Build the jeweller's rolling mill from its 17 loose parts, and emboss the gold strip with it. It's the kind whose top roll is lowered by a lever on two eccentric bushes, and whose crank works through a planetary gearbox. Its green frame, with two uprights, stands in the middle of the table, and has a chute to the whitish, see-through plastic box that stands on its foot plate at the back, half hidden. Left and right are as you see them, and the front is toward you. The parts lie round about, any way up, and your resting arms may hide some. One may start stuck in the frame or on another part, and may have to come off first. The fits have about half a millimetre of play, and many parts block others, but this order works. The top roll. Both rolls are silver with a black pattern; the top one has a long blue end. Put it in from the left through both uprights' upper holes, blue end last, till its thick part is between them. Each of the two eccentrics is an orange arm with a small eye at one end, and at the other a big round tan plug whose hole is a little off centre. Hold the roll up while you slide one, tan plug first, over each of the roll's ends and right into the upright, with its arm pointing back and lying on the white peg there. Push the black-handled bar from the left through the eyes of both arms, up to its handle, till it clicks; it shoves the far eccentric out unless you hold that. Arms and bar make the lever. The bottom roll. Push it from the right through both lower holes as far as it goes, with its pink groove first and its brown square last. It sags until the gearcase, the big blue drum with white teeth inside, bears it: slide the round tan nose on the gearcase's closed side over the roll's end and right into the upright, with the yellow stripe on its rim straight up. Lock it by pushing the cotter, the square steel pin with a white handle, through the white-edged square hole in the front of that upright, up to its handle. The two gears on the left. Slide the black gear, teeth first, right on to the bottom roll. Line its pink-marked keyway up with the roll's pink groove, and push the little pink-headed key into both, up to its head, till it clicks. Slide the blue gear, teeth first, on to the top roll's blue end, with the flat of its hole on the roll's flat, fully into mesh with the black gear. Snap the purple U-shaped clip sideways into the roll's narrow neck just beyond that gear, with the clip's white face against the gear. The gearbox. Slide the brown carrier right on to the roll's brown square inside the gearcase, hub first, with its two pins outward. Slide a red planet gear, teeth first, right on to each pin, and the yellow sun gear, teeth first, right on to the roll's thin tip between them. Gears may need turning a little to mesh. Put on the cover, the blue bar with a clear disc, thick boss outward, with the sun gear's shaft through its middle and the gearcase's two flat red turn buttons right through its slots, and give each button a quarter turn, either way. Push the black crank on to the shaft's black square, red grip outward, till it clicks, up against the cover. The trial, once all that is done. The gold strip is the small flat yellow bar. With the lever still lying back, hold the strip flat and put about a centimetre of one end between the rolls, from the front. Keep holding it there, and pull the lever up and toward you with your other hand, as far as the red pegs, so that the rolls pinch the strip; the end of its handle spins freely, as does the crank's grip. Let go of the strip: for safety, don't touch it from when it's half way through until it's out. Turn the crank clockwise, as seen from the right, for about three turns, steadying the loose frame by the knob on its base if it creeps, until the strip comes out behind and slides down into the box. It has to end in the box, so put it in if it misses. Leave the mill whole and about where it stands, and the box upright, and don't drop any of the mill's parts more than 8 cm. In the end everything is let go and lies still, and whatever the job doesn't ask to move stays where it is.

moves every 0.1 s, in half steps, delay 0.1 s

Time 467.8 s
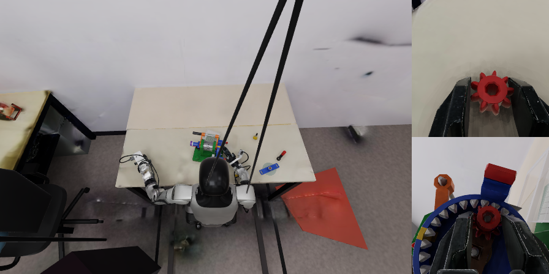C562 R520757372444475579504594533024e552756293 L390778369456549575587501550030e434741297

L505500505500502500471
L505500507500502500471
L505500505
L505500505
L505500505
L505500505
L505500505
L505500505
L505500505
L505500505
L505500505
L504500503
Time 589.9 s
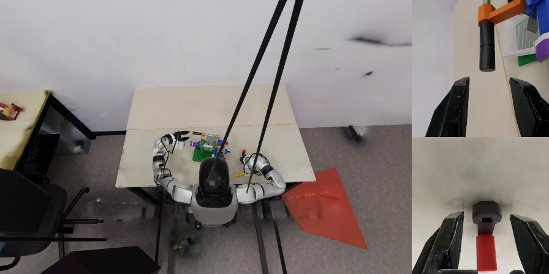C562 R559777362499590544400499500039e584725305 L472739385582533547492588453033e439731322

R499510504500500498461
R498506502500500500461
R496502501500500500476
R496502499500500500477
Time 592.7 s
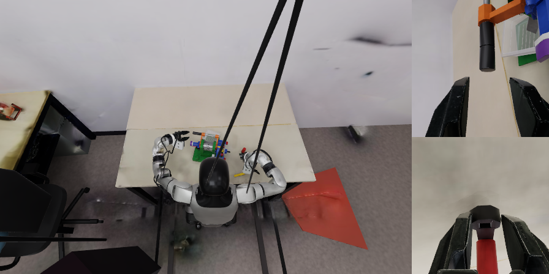C562 R555770362484592536404477516024e584723306 L472739385582533547492588453033e439731322

R483478505487526540490
R481476507487526540490
R483476507487526540490
R483478507487526540490
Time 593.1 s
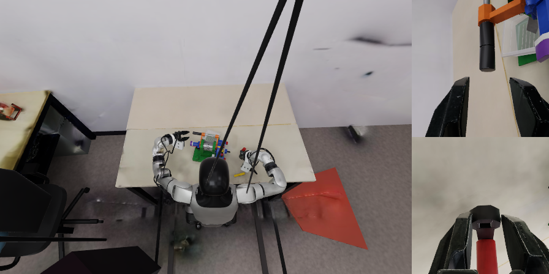C562 R552768362469590531415459532024e584723306 L472739385582533547492588453033e439731322

R481476507487526540490
R481478507487526542490
R479478505485526542490
R481478507487526542490
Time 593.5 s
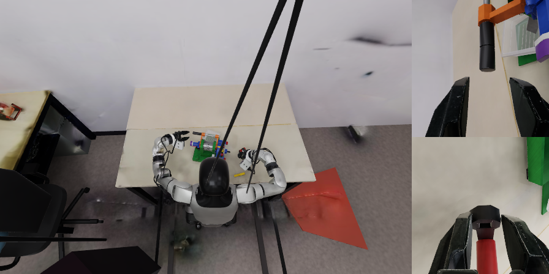C562 R549766363454583529431445548024e584724305 L472739385582533547492588453033e439731322

R481476507487526542490
R481476507487526542490
R480474509487526542490
R480474509487526542490
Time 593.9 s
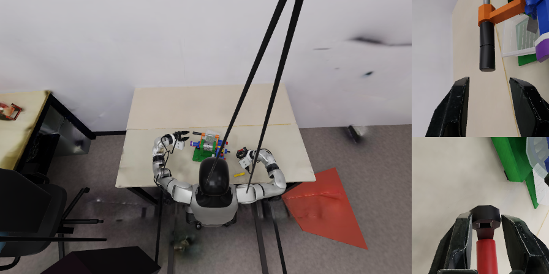C562 R546765363440574530453437562024e584725304 L472739385582533547492588453033e439731322

R480474509487526542490
R482474509487526542490
R482472509487526542490
R482472509489526543490
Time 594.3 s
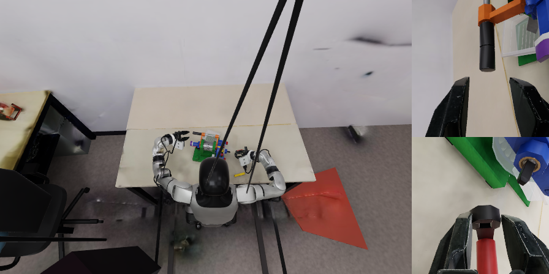C562 R544763363430564533475436572024e584727302 L472739385582533547492588453033e439731322

R480472509489526543490
R480472509489526543490
R480470509487526542490e502502486
R482470509487524542490e502502486
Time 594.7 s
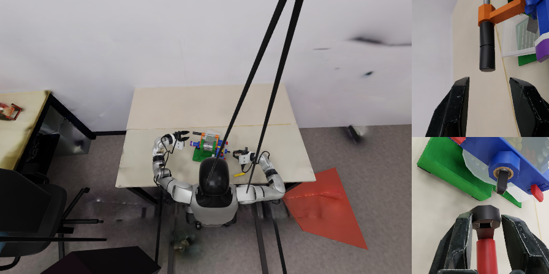C562 R540761363422549539502439579024e584729300 L472739385582533547492588453033e439731322

R489480504491516527490
R495488503496508513490
R498492502
R502494502
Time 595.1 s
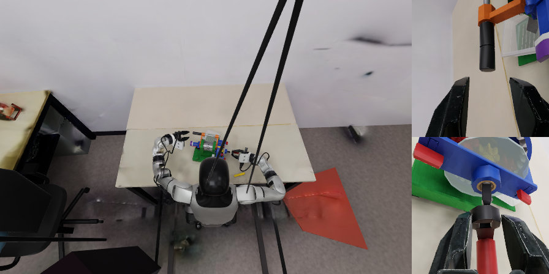C562 R538759363420541544517445582024e584729298 L472739385582533547492588453033e439731322

R502494502
R502494502
R502494502
R502494502
R502494502
R502496502
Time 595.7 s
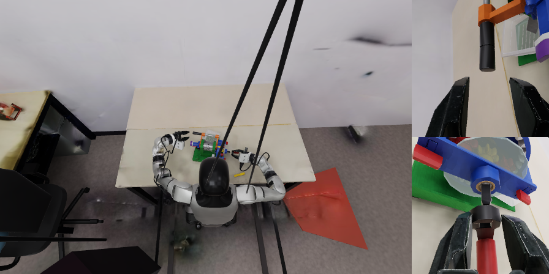C562 R538759364420540544517445582024e584729298 L472739385582533547492588453033e439731322

R502496500
hold
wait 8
R500500502496500501490
R498500502489500502490
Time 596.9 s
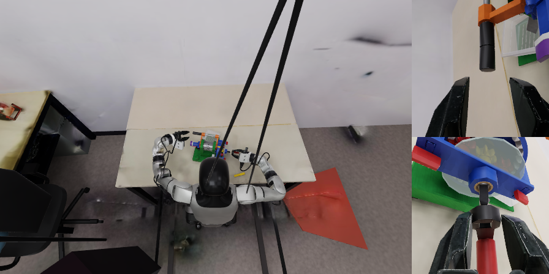C562 R538758364419539544518445582024e584729299 L472739385582533547492588453033e439731322

R498500502485500504490
R498504502483500503490
R492504501489500502490
R489504502
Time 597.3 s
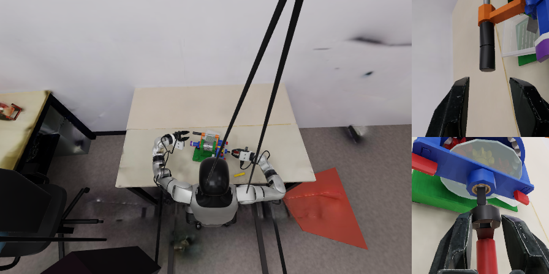C562 R538758364419541542519451585024e584729300 L472739385582533547492588453033e439731322

R486504502
R486502502
R486502502
R486502502499498496490
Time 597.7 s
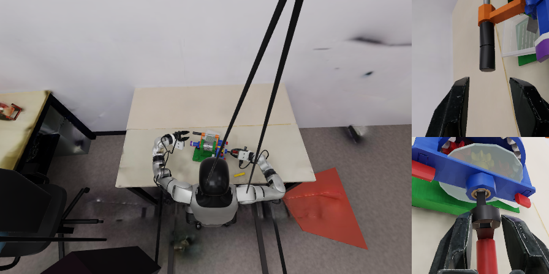C562 R536758364419541542520452586024e584729300 L472739385582533547492588453033e439731322

R483500503
R480498501499498494490
R476496500
R470496499
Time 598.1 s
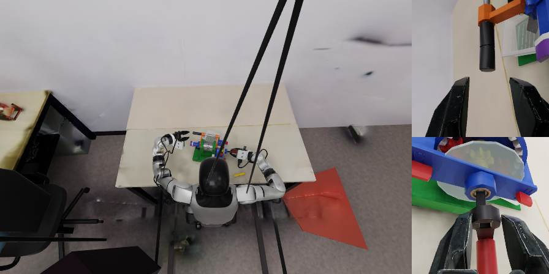C562 R536758365421545542520453586024e584728301 L472739385582533547492588453033e439731322

R467494501504494503490
R477496502504496503490
R478492500504494503490
R478492498503494505490
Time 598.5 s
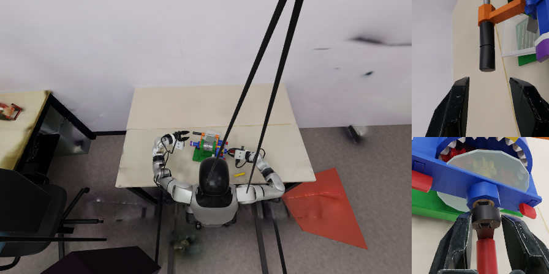C562 R532758365420544541519453586024e583729302 L472739385582533547492588453033e439731322

R482492499504496503490
R484492499504496503490
R488492498504496503490
R488492498504496503490
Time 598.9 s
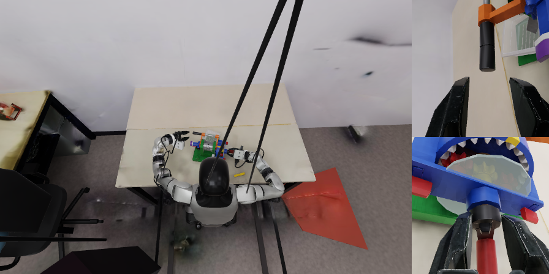C562 R531758365420544541519453587024e583729302 L472739385582533547492588453033e439731322

R488492498504496503490
R488492498504496503490
R488492498504496503490
R490492498504496503490
R490494498504496501490
R490494498504496501490
R490494498504496501490
R490492498
R490492498
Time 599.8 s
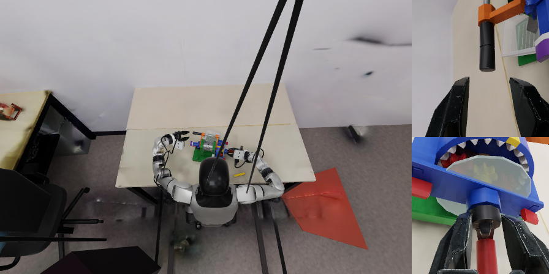C562 R531758365420544541519453586024e583729302 L472739385582533547492588453033e439731322

R492494499
R492494499
R492492499
R492494499
R492494499
R492494499
R492494499
R492492499
R496496499
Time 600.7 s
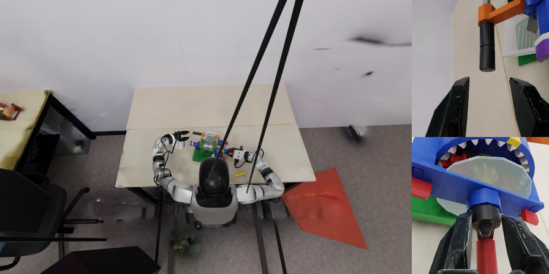C562 R531758365420544541518453586024e583729302 L472739385582533547492588453033e439731322

R500498500500500500490
R500498500500500500526
R500498500500500500526
R502500502500502500521
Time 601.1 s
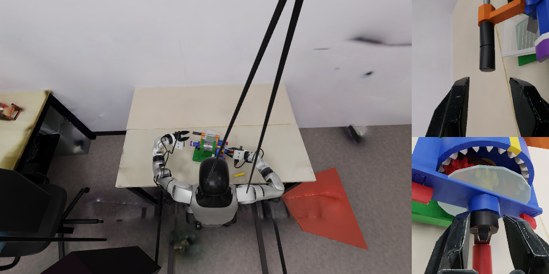C562 R529756365419542540517451585045e583729302 L472739385582533547492588453033e439731322

R511510504496506497500
R511510504496506497500
R510510504494504497500
R511510504494504497500
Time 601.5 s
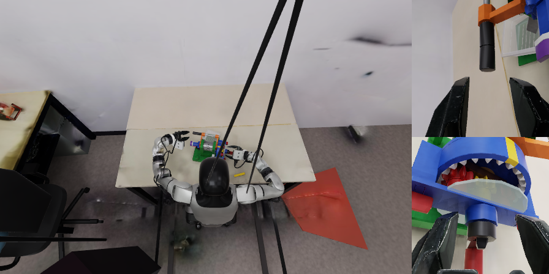C562 R529756365419542540517451585048e583729302 L472739385582533547492588453033e439731322

R523504498494504497500
R536500490494506497500
R545494485496506497500
R543488485
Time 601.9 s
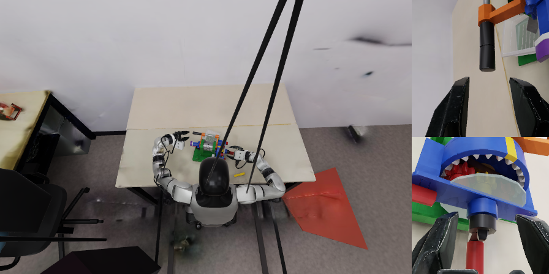C562 R533755363419542540517451586048e584726301 L472739385582533547492588453033e439731322

R524492480488498486500
R505496470480492472500
R496506465474488461500
R495514459470490460500
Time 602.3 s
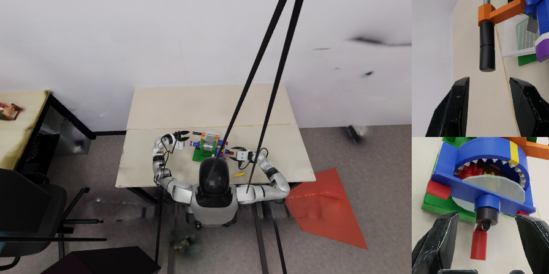C562 R533751358422554532505454589048e586720300 L472739385582533547492588453033e439731322

R501524458471492458500
R505530456471492456500
R515538458471494455479
R525546460474496451479
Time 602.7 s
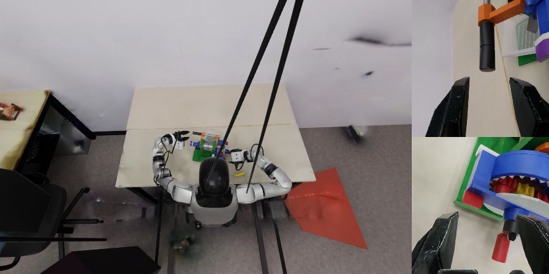C562 R531752351434573516486467593040e587714304 L472739385582533547492588453033e439731322

R535548461476500449488
R539546462480502450500
R545538463482504448500
R548532466484506449500
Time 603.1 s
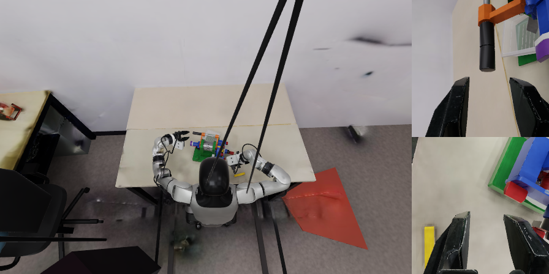C562 R535757344456590505474482595028e585712308 L472739385582533547492588453033e439731322

R554536469489510447500
R556542471490512452500
R546534479494512464500
R539532486496512473500
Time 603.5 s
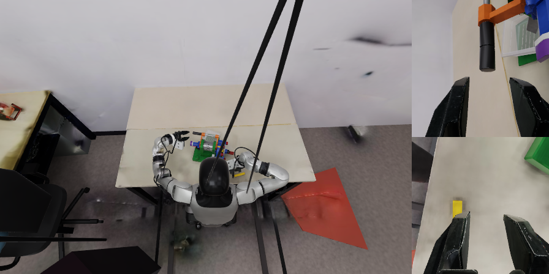C562 R541761338480598501471493595028e584712312 L472739385582533547492588453033e439731322

R534530492498512477500
R530530493499512480500
R527526495499512482500
R525522496499512484500
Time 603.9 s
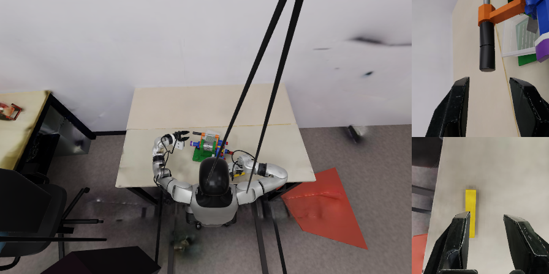C562 R544765336489599501472496596028e583713313 L472739385582533547492588453033e439731322

R525520498500510486500
R525520498500510486500
R523520498500510486500
R521516497500510488500
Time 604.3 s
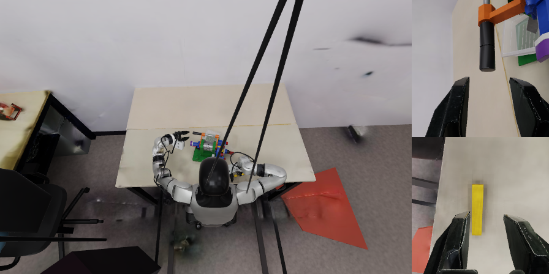C562 R546768335496600501474498597028e583714314 L472739385582533547492588453033e439731322

R518512499499508492500
R514508500501506494500
R514506502501506496500
R514506502501508494500
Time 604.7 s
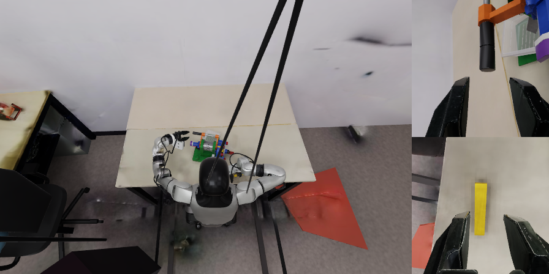C562 R546768335497600501474498597028e582715315 L472739385582533547492588453033e439731322

R514504502499508496500
R514504502499508496500
R514504502501508496500
R514504502499508494500
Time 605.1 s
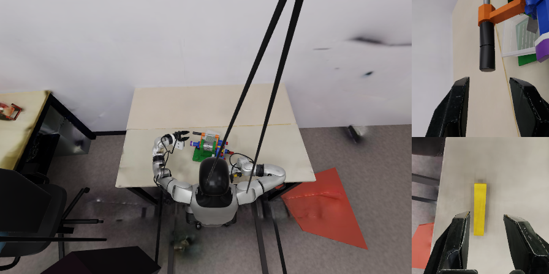C562 R546768335497600501474498596028e582715315 L472739385582533547492588453033e439731322

R514506500499508494500
R514506502499508496500
R514506502501508496500
R514506502501508496500
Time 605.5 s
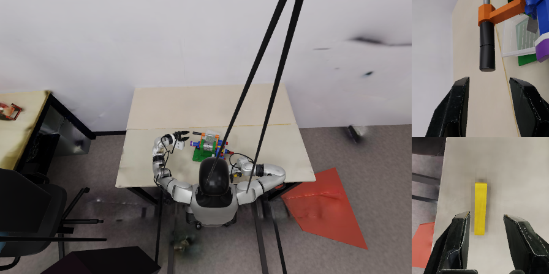C562 R546769335497600501474499596028e582715315 L472739385582533547492588453033e439731322

R514504502501508496500
R514504502501508496500
R514504502501508496500
R514504502499508496500
R514504502499508496500
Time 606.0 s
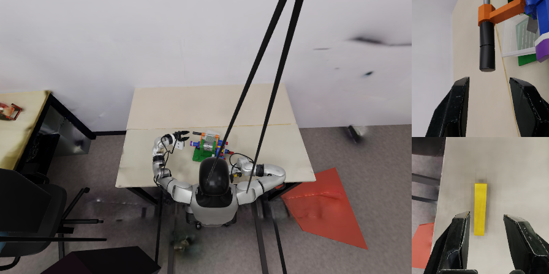C562 R546768335497600501474498596028e582715315 L472739385582533547492588453033e439731322

R516504501499508494500
R516504503501510494500
R514504502501510496500
R514506502501508496500
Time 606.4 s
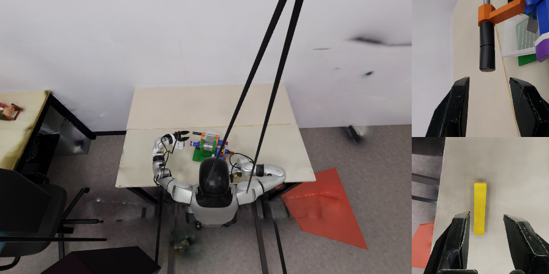C562 R546768335497600501474498597028e582715315 L472739385582533547492588453033e439731322

R514506502499508496500
R514504502499508496500
R514504502499508496500
R514504502501508496500
